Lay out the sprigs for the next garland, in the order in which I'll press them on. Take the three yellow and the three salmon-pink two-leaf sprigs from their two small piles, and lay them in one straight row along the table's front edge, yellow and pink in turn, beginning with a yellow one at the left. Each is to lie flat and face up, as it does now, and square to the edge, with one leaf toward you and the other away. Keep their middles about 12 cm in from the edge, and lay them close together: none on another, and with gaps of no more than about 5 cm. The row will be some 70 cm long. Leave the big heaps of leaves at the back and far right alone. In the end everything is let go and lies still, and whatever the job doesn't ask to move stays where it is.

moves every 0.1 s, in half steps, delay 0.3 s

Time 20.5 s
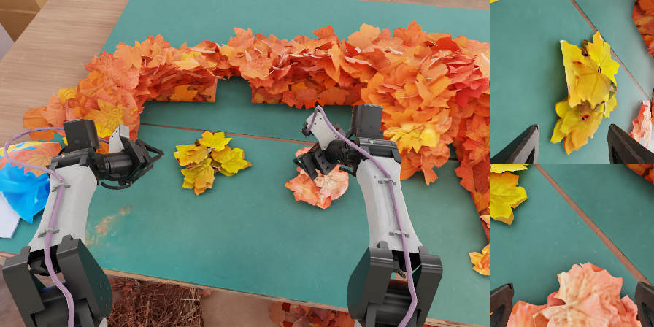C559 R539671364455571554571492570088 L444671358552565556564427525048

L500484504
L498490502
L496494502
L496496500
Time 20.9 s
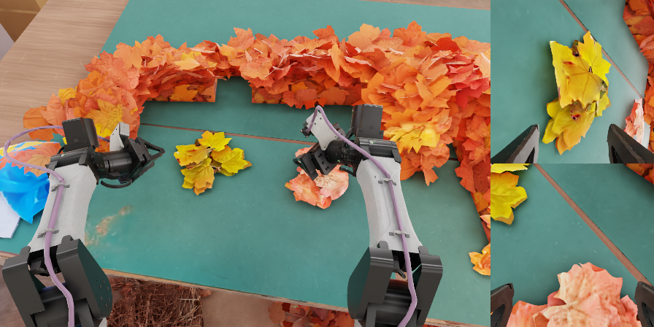C559 R539671364455571554571492570088 L445669358555562556562425523048

hold
hold
hold
hold
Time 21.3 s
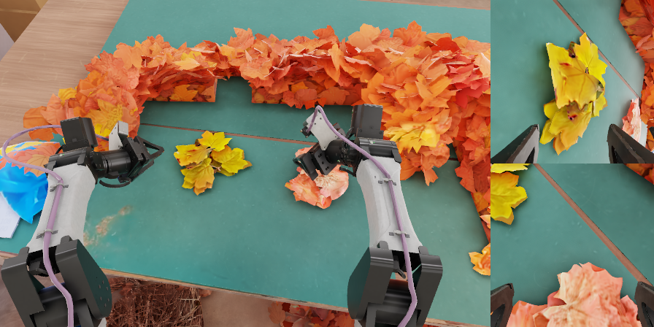C559 R539671364455571554571492570088 L444669359555561557561424522048

R504516508500500502500 L508518505492496497500
R509534513502500504500 L517538513485490491500
R511548521504500506500 L525560520479484485500
R514552525504500508500 L530584524473480482500
R508544526504500508500 L536582526475484484495
R502532528506500506500 L534568528481486489495
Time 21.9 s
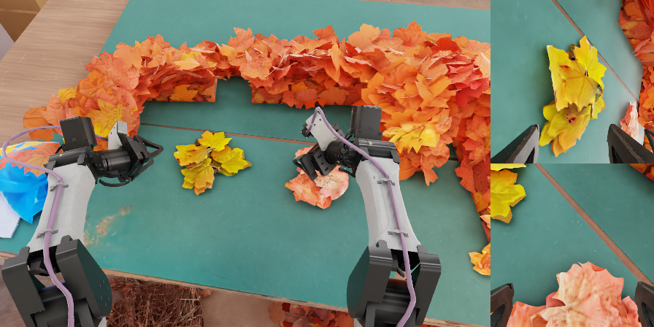C559 R540676365454571554571493570088 L445672360555561557556422529048

R494516528508498503500 L530546530488490495494
R490506529508498503500 L526534532494492500494
R488504525506500504500 L524528533498494502494
R487510517 L524532525496496502494
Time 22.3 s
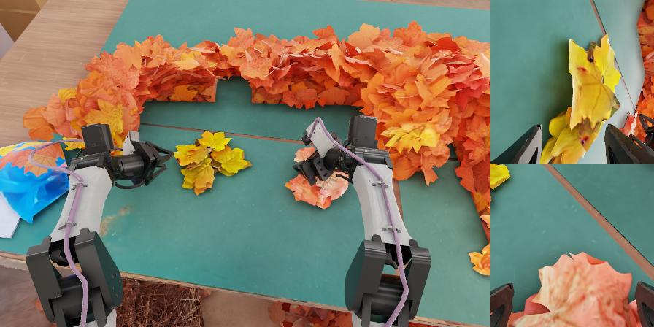C559 R541684367453570553571494570088 L450681363557562554549422539043

R489508511 L521534519494496502494
R489502509 L519534517494496504494
R489494509 L513530509494496504494
R489490509 L508524505496498504494
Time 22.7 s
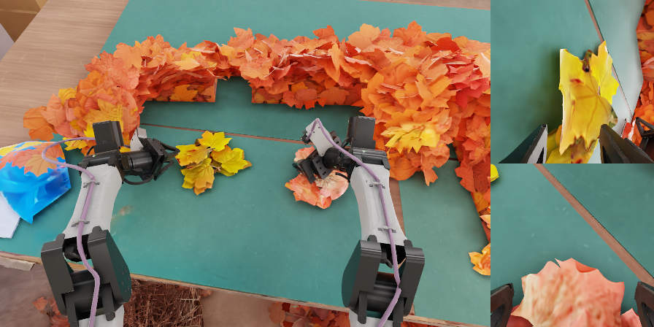C559 R541686369453570555571493570088 L453682368557561555548421539034

R489492509 L504522504496498504495
R488492507 L502520504
R490494507 L502520504
R492498502 L504522502
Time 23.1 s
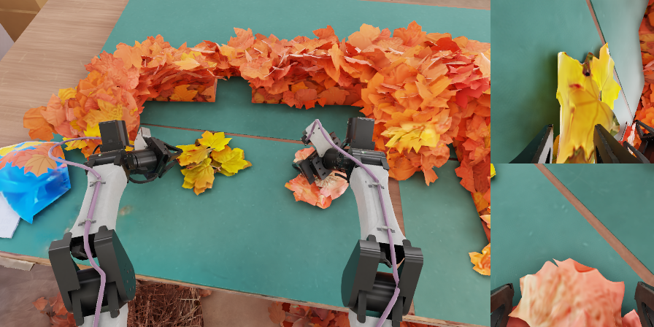C559 R541686370453569555572493569088 L454684369556562555548422540027

R496498502 L504522500
L506516498
L504508500
L500500500
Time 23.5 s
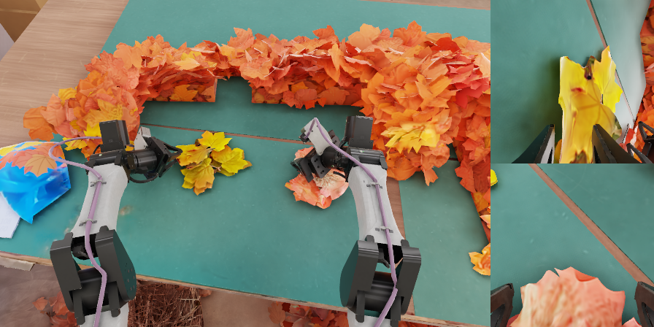C559 R540685371453568556572493569088 L454686369555563555549423541026

hold
hold
hold
hold
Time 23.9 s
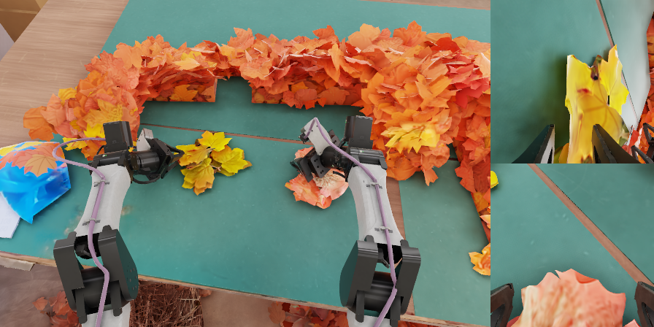C559 R540685371452568556572493569088 L455686369554564555549423541026

R500504498
R500508498
R500506498500500500495 L500500498500500498495
R500506498500500500495 L500500500500500498495
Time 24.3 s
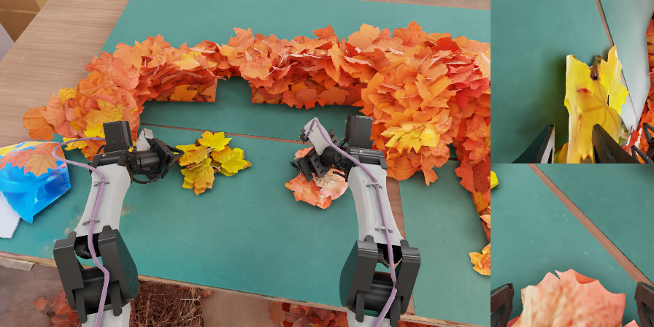C559 R540685371452568556572493569088 L455686369555564554549423541026

R500508498500500500495 L502500500500500500495
R500506498500500500495 L502500500500500500495
R500504498500500500495 L502500500500500500495
L500500498500500500495
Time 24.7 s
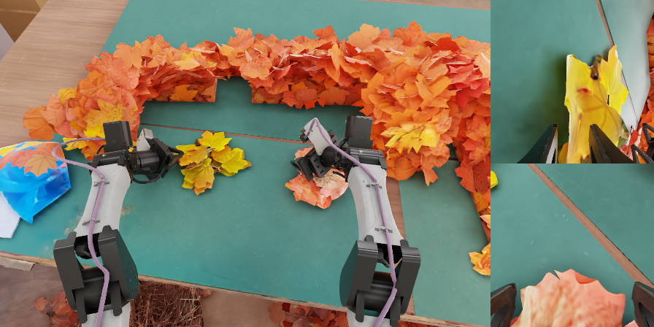C559 R540686371452568556572493569084 L455686369555564554549423541021

R500496500 L500500498500500500495
R500492502
R500490502
R500488502
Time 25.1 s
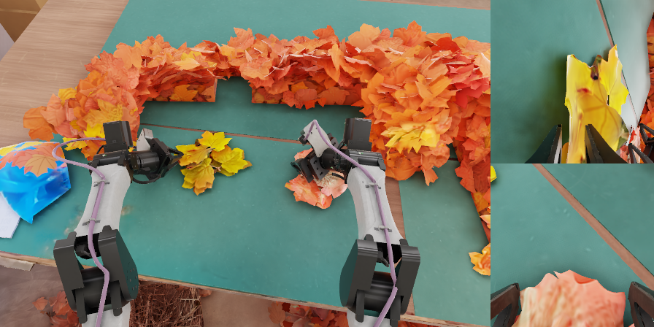C559 R540688370452568555572494570079 L455686369555564554549423541014

R500488502
R502488502 L500494502
R502488502502500500495 L500492502502500500495
R500488502502500500495 L500492502502500500495
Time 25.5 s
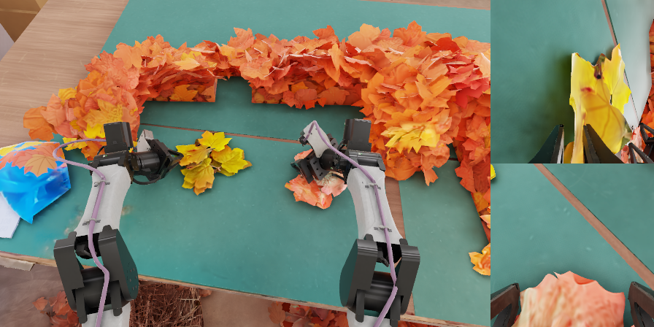C559 R540688370452568555572494570079 L455687369555564554549423542013

R500490502502500500495 L500492502
R502490502502500500508 L500492502
R502490502 L500492502
R500490502 L500492502
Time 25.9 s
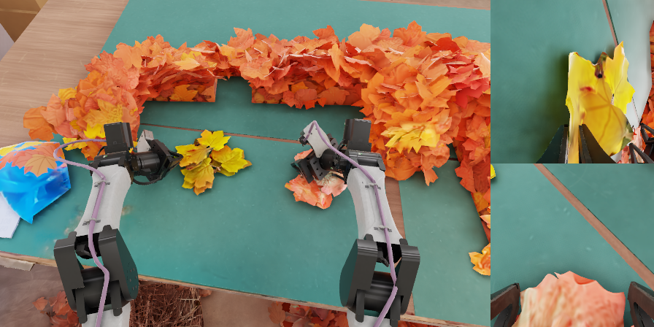C559 R539688370452568555572494570078 L455687369555564554549423542007

R500490502 L500492502
R500490502 L500492502
R502490502 L500492502
R500492502 L500492502
R500492500 L500492502
R500494500 L500492502
L500492502
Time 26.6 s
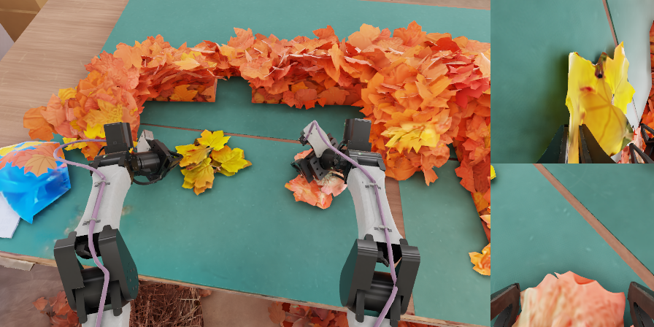C559 R540687370452568555572494570078 L455687369555564554549423542007

L500494502
R500510498 L500496500
R500510498
R500510498
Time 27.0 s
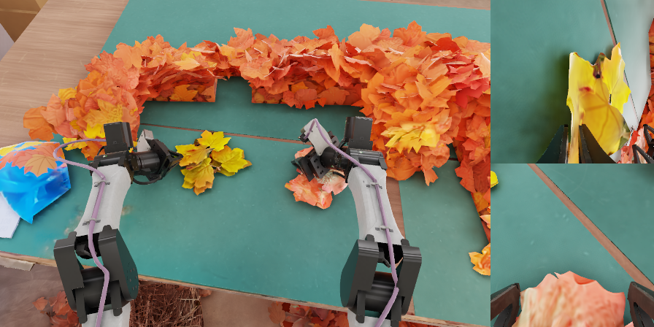C559 R540685371452568556572493570078 L455687369555564554549423541007

R500510498
R500510498
R500508498
R500506500
R502504500
hold
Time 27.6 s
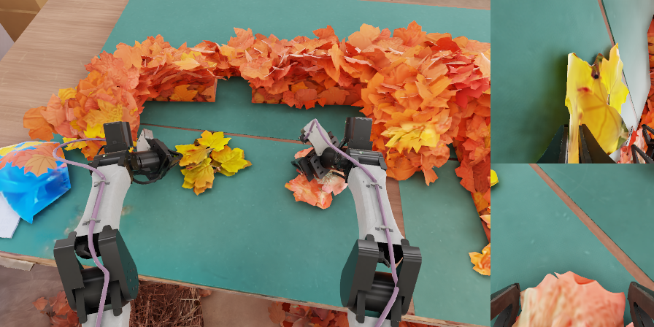C559 R539686370452568556572493570078 L455687369555564554549423541007

hold
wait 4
L500496500
L500494502
L500494502
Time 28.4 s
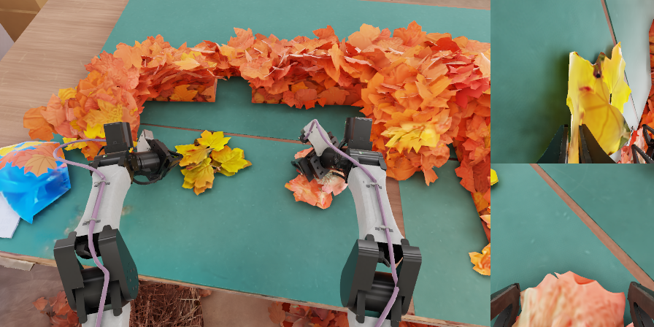C559 R539686370452568556571493570078 L455687369555564554549423542007

L500496502
L500496502
R500486500 L498478502
R500468498 L500460500
R500450494 L500440502
R499440488 L500426502
R499434478 L498420500
R500420470 L500426494
R500420470 L501438480
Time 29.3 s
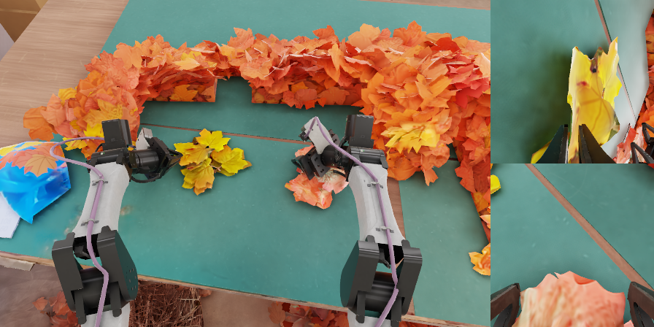C559 R539684370452568555571494570078 L455681369555564554549423542007

R500432476 L502450470
R499458488 L502464468
R499480492 L502476474
R500490494 L499496486
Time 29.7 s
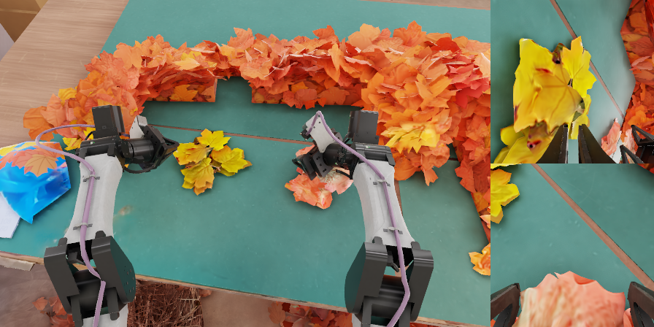C559 R539674366452568555571494570078 L455669367555563555549423541007

R502488496 L498512492
R500484498 L496518498
R502484498 L496518500
R502484498 L496514502
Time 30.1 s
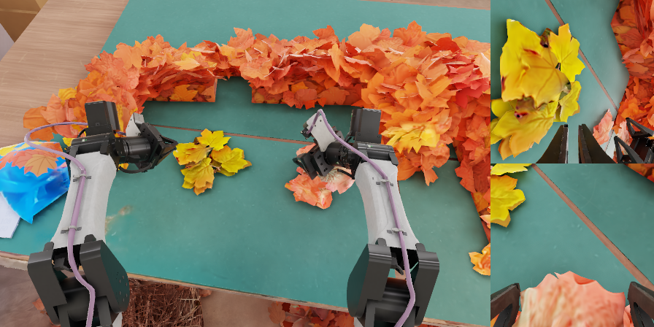C559 R539674365452568555571495570078 L456664364555564554548423541007

R502482500 L494512502
R502486502 L496512502
R502494502 L496512502
L496512500
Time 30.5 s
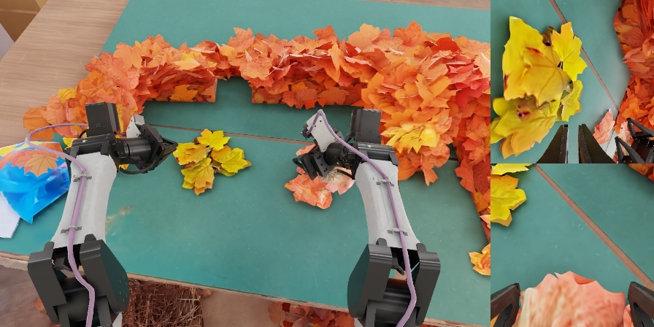C559 R539673365452568555571494570078 L456665363555564554548423541007

L496510500
L498508500
L500508500
L500508500
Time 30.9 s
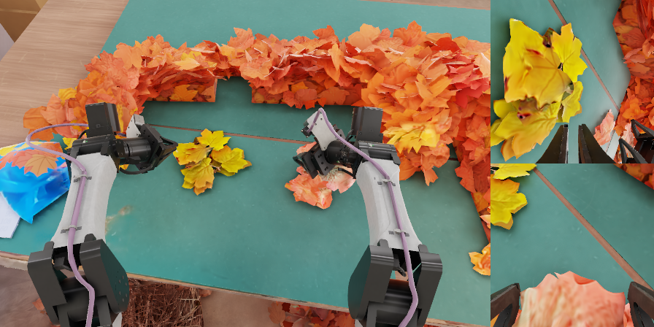C559 R539672365452568556571493570078 L456665364555563554549423541007

L500508500
L500508500
L500506500
L500506500
L500506500
L500506500
L500506500
L500506500
R497504480500514500500 L492526501500500500509
R493506460502528502500 L484546503502502502509
R487506427506552504500 L472566504504502502523
R487482425520570503500 L466584504504502502518
R477468427528584502500 L470584506504502502520
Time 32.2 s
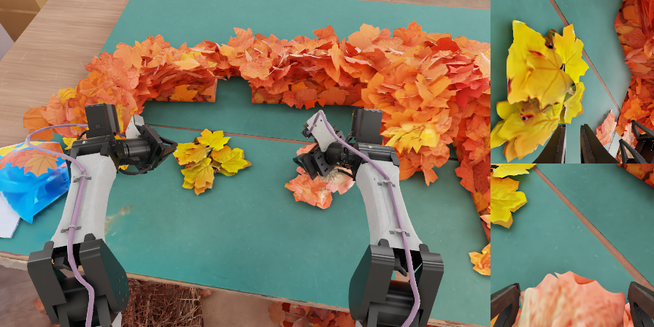C559 R539676360454570554574497567078 L455667364555563555549423540015

R476462435534592504500 L479574511506502504511
R486466435536600506500 L501552520508504501500
R499476428534604506500 L518538525508504501495
R510488435533598508500 L526524528506502502495
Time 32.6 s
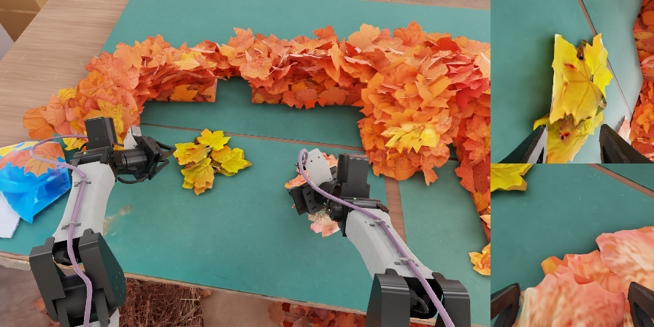C559 R534679339474571566591495541078 L449680364554564555550423540042

R514498443531590508500 L526510530506502502495
R524522466524570506500 L530500530506502502495
R527540482520550505500 L530500528504500500495
R526544498516534503500 L519502517500498500495
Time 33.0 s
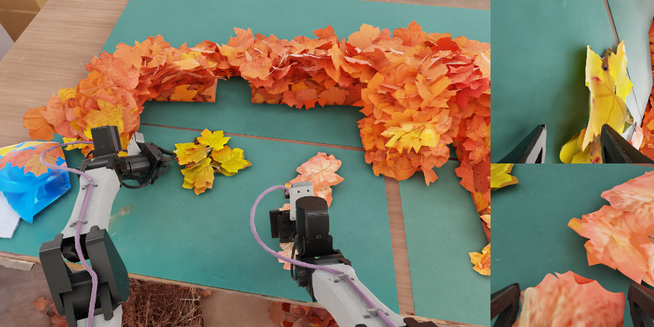C559 R529682324506564577600493498078 L451686368554563555551423538036

R520558497510522501500 L511504509498496500495
R512552493506514500500 L506504504498496500495
R506542494506510500500 L504500504498496500495
R504528494506508500514 L504502504
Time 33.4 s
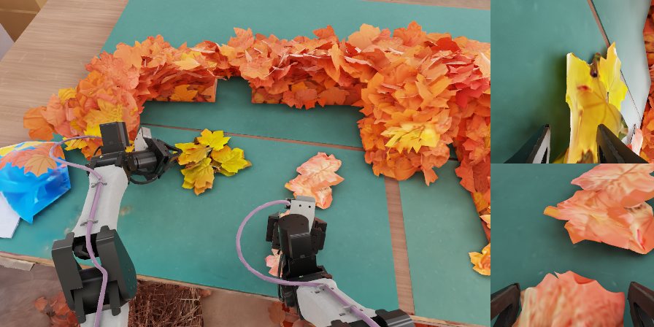C559 R532687323516560578599495484078 L453686370555562556551422536030

R503520492504508500511 L504502504
R503516490502506500507 L504502504
R503518488502506498500 L504502502
R503520486500506498500
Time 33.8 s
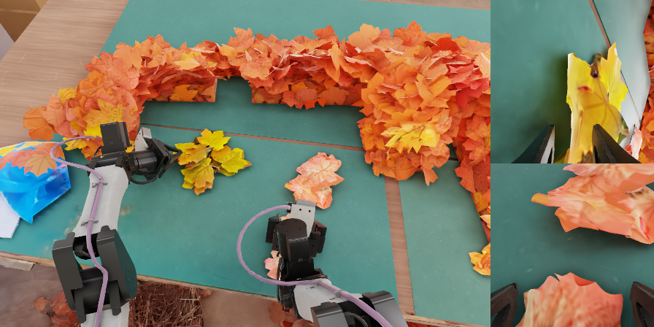C559 R532690324517558579598496482088 L453686370555562556551422536026

R503522486500506498500
R501520486
R501510492
hold
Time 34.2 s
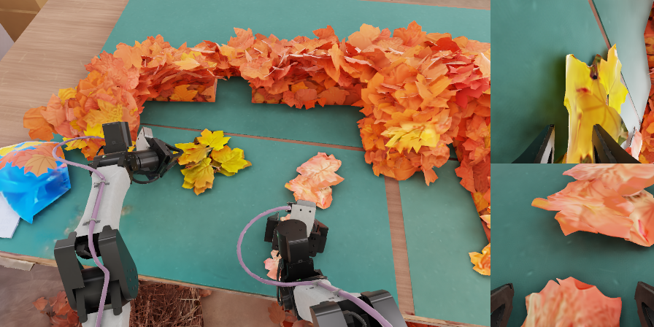C559 R532691323518557580598496481088 L454687370554562556551422537026

L498496500
L498494500
L498494502
L500494500
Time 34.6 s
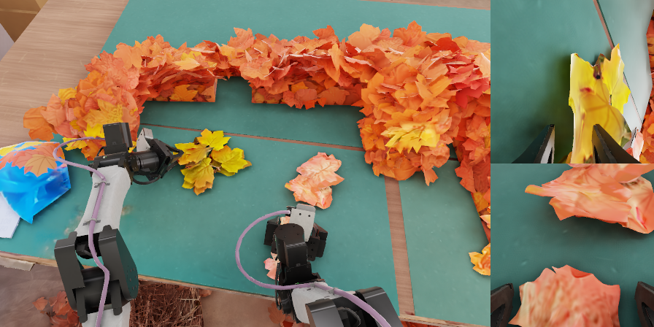C559 R532692323520557580598496479088 L454687370554563556551423538026

L498494500
L498494500
L498494500
L500494502
L500494502
L500494500
L500494502500500500495
L500494502502500500495
L500494502502500500490
L500496500502500500490
L500496502502500500490
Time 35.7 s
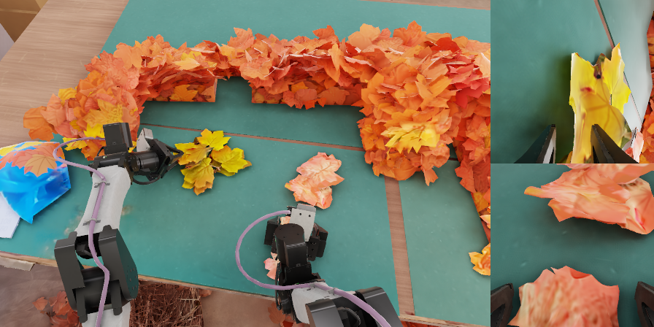C559 R533692323520557580598496479088 L454687370554563556551423538020

L500498502502500500493
L500498500500500500494
L500498500500500500495
hold
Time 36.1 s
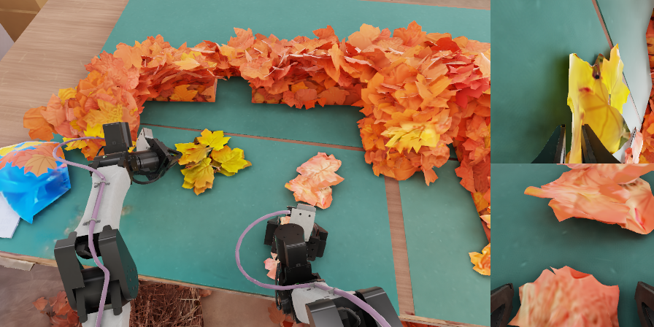C559 R533692323520557580598496479088 L454687370554563556551422537006

hold
L500502496
L500504496
L500504496496500500505
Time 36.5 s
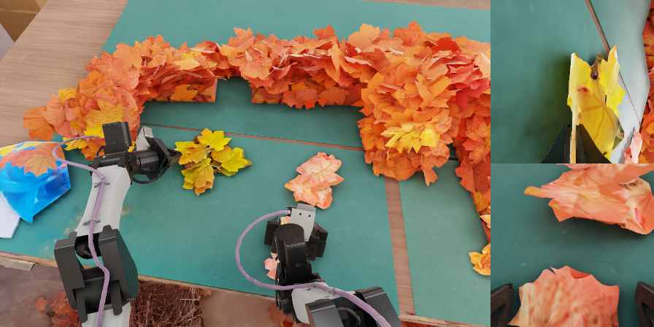C559 R533692323520557580598496479088 L454686371554561557551422536003

L500504494
L500504496
L500506496
L500504498
